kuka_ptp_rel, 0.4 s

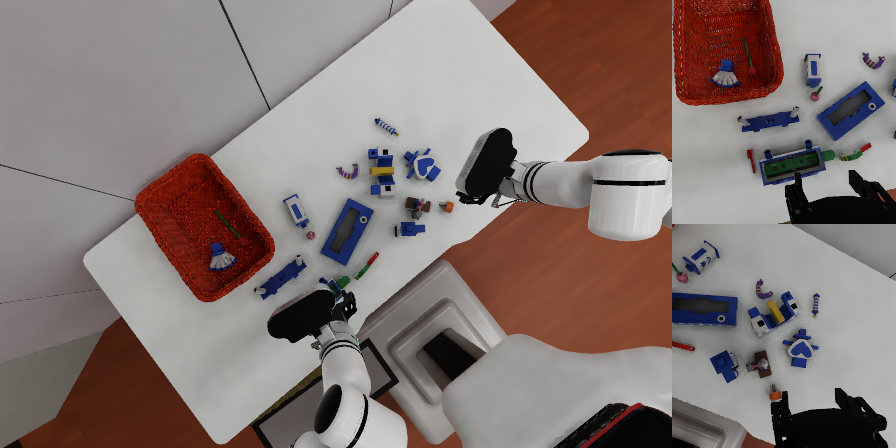R joints 42 93 76 114 47 -116 208, 337 -224 173, 26 -8 -96, 45 -87 19, 62. L joints -45 -87 -67 -118 -58 106 115, 312 150 156, 24 -6 -97, -14 -99 2, 62. Camera 381 80 825, 8 -6 -100, -61 -79 0

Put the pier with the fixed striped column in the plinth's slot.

R: PTP_REL {A1 -1.21, A2 0.06, A3 0.97, A4 -1.74, A5 2.76, A6 1.99, A7 7.88}
